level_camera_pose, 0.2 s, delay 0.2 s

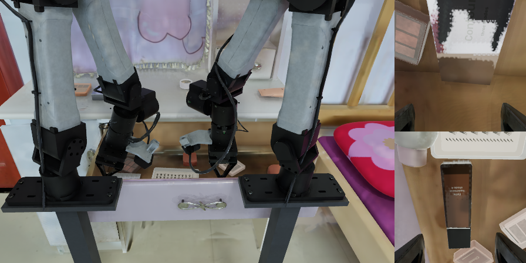R 72 474 557, 2 100 -1, 0 1 100, 60. L -220 488 579, -35 93 12, -2 12 -99, 71. Camera 413, 1 55 84, 100 -3 0
R518618389502600499500501600060 L445622395465593512498512401071

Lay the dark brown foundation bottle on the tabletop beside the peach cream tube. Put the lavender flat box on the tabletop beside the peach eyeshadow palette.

R518621389501600499500501600056 L445624395465593512498512401071
